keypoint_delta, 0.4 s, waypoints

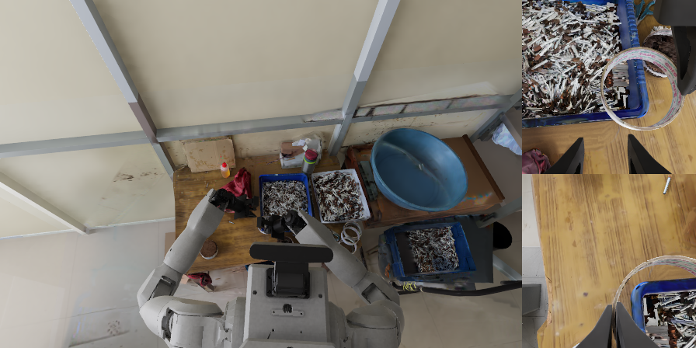R 25 1293 422, -54 84 3, 5 0 100, 3. L -33 1262 500, 67 74 -4, -4 -1 -100, 31. Camera 1432, 0 87 49, 100 0 0

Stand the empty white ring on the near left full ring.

R500500500500500505499500496 L556525499501499494501499503
